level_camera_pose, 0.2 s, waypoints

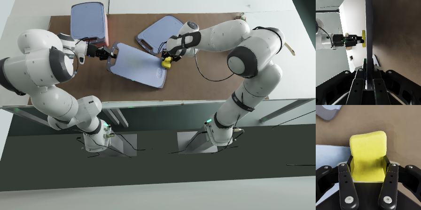R 73 1006 725, -35 94 2, 93 35 -10, 51. L -267 892 677, 91 41 4, -42 91 5, 8. Camera 1041, 1 93 36, 100 -1 0
R518751431465594502593535490051 L433723419591541504458591505008

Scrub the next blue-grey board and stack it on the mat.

R517749432463593504592537489011 L435725421592540503460592505000
